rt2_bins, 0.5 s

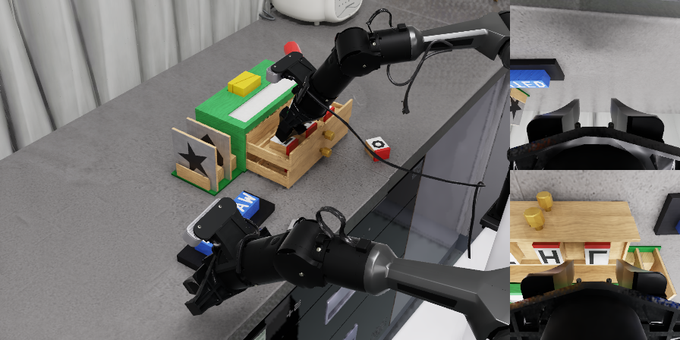R 381 -56 110, 50 4 -87, -6 100 1, 53. L 256 325 117, 74 6 -67, -8 100 0, 40. Camera -188 752 806, 49 -60 -63, -78 -63 0

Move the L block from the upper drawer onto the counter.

0 127 131 128 128 128 128 101 128 128 128 128 128 128 138
